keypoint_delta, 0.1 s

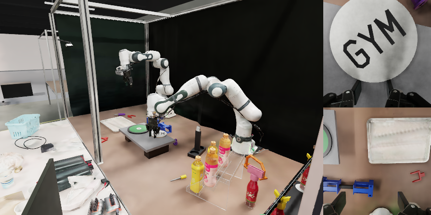R -328 306 1812, 10 99 12, -61 -3 79, 87. L -73 639 1358, -1 100 -1, 78 1 -63, 47. Camera 755, 0 28 96, 100 0 0

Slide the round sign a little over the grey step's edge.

R500500500497500504503500497 L506483504508500500498501502
